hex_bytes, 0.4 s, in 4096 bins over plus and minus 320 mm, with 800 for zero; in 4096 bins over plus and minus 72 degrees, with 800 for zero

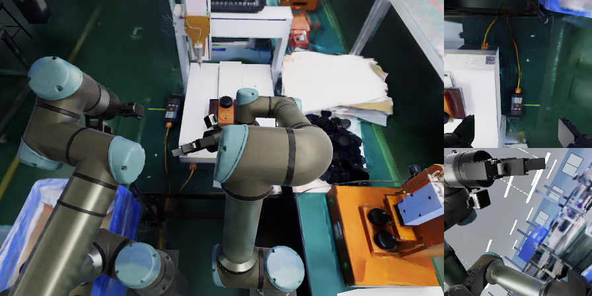R -134 659 413, -82 -27 -50, -47 81 34, 88. L -285 571 485, 1 88 48, -100 0 2, 88. Camera 993, 1 84 54, 100 -1 0

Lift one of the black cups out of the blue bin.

80080080080080080000089697292078887B825000
